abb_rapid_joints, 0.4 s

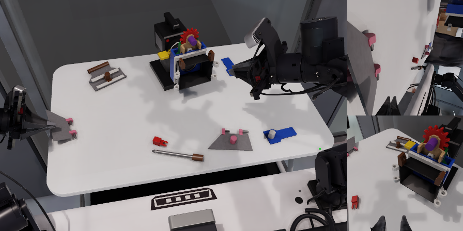R joints 11 44 27 -12 -34 -19, 249 -163 202, 60 66 -45, 74 -67 0, 12. L joints 26 124 69 -72 58 42, 298 278 56, 3 -92 -40, 9 -40 91, 4. Camera -271 78 698, 64 -12 -76, -19 -98 0
T_ROB_R: MoveAbsJ [10.6,44.2,26.9,-12.2,-33.7,-19.1], vmax, fine, tool0;
T_ROB_R: g_MoveTo 11.7;
T_ROB_L: MoveAbsJ [25.8,124.4,68.8,-72.0,57.7,42.4], vmax, fine, tool0;
T_ROB_L: g_MoveTo 3.9;

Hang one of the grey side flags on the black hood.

T_ROB_R: g_MoveTo 10.7;
T_ROB_L: MoveAbsJ [28.6,129.2,71.5,-74.2,55.2,46.7], vmax, fine, tool0;
T_ROB_L: g_MoveTo 15.0;
